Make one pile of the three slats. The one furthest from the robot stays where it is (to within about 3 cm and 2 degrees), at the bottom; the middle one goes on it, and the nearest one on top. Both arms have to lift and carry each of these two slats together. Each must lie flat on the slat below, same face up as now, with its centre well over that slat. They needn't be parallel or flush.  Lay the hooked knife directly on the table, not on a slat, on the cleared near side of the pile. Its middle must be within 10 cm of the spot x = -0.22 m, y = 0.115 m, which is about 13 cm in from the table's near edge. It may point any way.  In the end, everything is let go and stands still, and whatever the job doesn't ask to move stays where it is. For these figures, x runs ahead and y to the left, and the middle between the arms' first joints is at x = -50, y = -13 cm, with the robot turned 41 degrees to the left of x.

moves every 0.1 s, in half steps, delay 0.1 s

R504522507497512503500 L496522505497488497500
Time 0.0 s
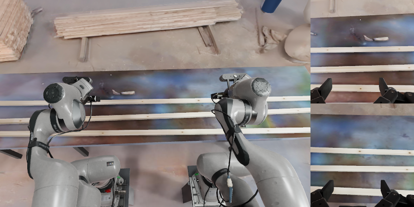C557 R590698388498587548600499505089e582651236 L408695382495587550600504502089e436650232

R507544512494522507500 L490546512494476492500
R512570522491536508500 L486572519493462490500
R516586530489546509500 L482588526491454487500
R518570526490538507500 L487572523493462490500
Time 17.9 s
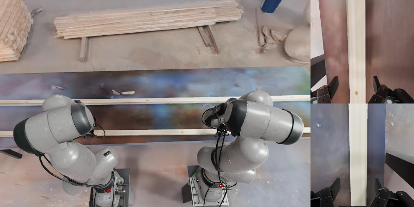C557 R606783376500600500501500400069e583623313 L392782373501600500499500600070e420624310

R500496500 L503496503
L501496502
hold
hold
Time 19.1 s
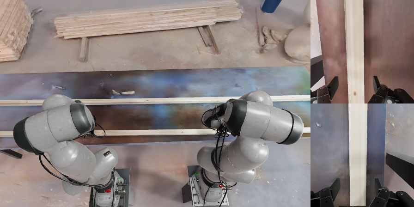C557 R605783375501600501502501400069e583623313 L392783373500600501500499600070e419624310

R501534504 L503536497
R503534505 L502534499
R502534507 L501534498
R504534507 L500534500
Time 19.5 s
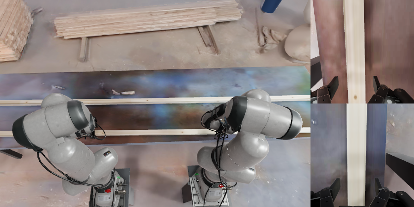C557 R605787375500600501503501400069e585624318 L393786373500600501501499600070e416625314

R504532507 L500532500
R504526509 L499526502
R503522511 L501520502
R505516512 L503516503
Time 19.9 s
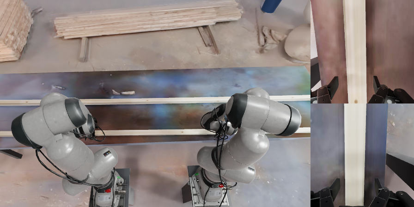C557 R605790374500600501503501400069e586625321 L392789372501600501500499600070e413626316

R505514512 L503512503
R503512511 L503512503
R503512511 L503512503
R502512509 L504510501
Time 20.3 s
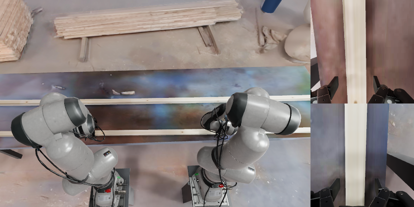C557 R605790374500600501503501400069e587626322 L392790373500600501500499600070e413627317

R500510506 L504508501
R499506504 L504504501
hold
hold
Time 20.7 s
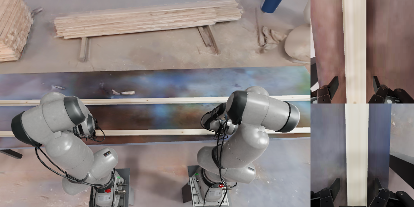C557 R606792375500600500502500400069e588627325 L393791373501600500499500600070e412627319

hold
R498496499
R498496499
R498496499
R498496499
R498496499
R498496499
R498496499
R498496499502500501460 L498498499499500502460
R498496499500500500460 L498498499499500502460
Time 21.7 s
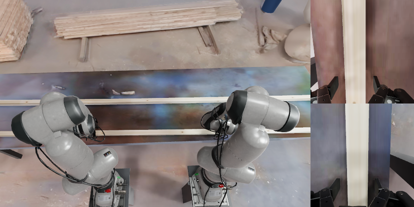C557 R606792376500600500501500400068e588627325 L393791373501600500499500600068e412627319

R499496498500500500460 L498498499499500502460
R499498498500500500460 L500498500500498500460
R497500495499500502460 L500498500500500500460
R499498498500500500461 L501498498498500499461
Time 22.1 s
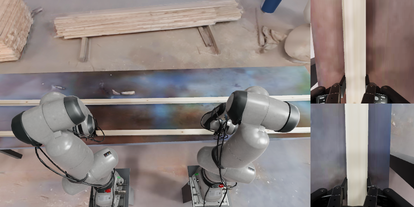C557 R606792376500600501501501400039e588627324 L393791373500600500499500600039e412627319

R498498499500500500461 L501498498498500499461
R498498499500500500461 L501498498498500499461
R498498499
R498498499
R498498499
R498498499
R498480499 L501480498
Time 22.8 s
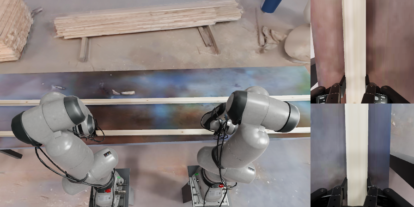C557 R606792376500600500501500400039e588626324 L393791373500600500499500600039e412627319

R498462499 L502462499
R499428502 L501430502
R501400504 L501404502
R498380530 L499386525
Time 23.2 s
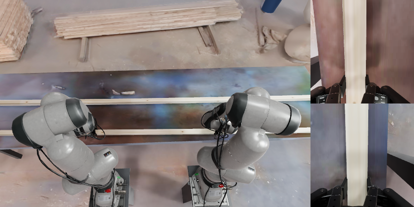C557 R606788375500600499501499400039e586625319 L393787373501600498499502600039e416626315

R495370555 L496378545
R493396581 L495406569
R496428601 L498438589
R497458605 L498470593
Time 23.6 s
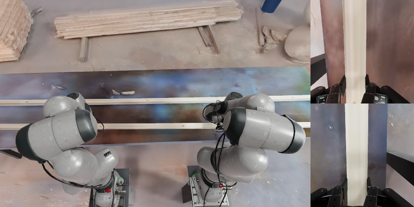C557 R605773381500600500501500400039e580622306 L392771379500600499499501600039e425622304

R498482610 L501496598
R498496616 L499510604
R498504616 L499520604499500498490
R496508622 L500524610
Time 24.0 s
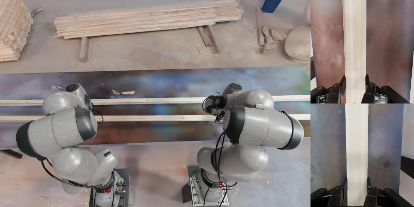C557 R604768393501600502501502400039e580622309 L391766391499600501499499600039e424623307

R498508624 L499526612
R499508620 L500524610
R498508622 L502524611
R500508623 L501524613
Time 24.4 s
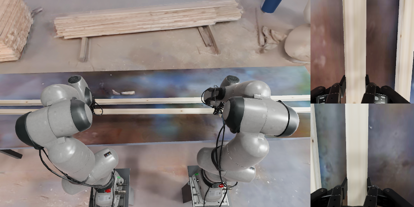C557 R604768407500600502502502400039e583625319 L391766405499600501499499600039e417625316

R499508620 L502524609
R498510622 L500528610
R498512622 L499530612
R497514620 L498532608
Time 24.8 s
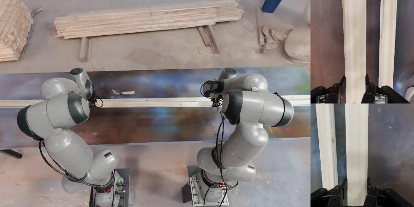C557 R603768421500600502502502400039e586628329 L390765418500600501498499600039e412629324

R496528617 L498546608
R496540609 L499558599
R497544591 L499562583
R499554568 L501572561
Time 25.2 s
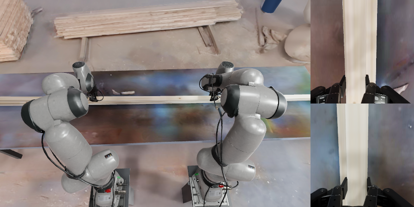C557 R603770435500600502502502400039e588633338 L390767431500600501498499600039e408634333

R500556550 L502574542
R502550538 L502568528
R502544530 L504562522
R502540528 L503556520
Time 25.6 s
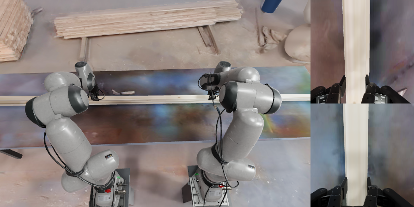C557 R602776439499600500502501400039e589638345 L389774436500600499498501600039e406639339

R503532526 L503550518
R503530526 L503548518
R503528526 L503548518
R503528526 L504546516
